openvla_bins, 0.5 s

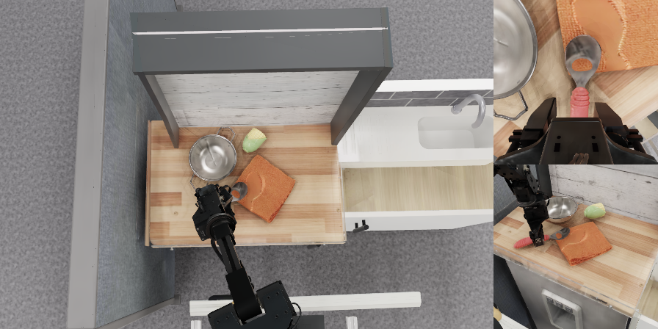R -60 91 977, 0 19 98, 74 66 -12, 43. Camera 996, 0 -21 -98

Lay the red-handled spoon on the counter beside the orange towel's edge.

128 129 129 128 128 128 196
